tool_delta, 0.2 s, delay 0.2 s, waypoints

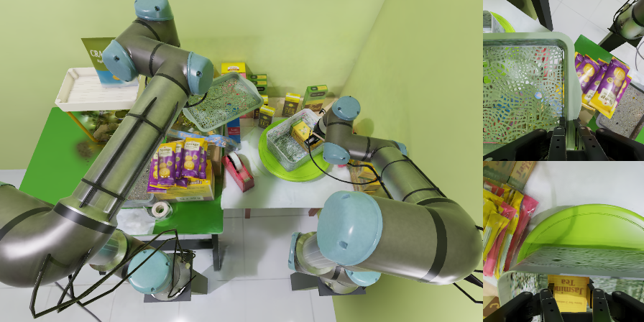R 286 879 570, -7 97 25, -81 10 -58, 45. L -188 631 550, 1 100 0, -82 0 -57, 13. Camera 1013, 0 88 48, 100 1 0

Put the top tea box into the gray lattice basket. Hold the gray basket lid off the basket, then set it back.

R501501503500500500517 L500500500500499502487
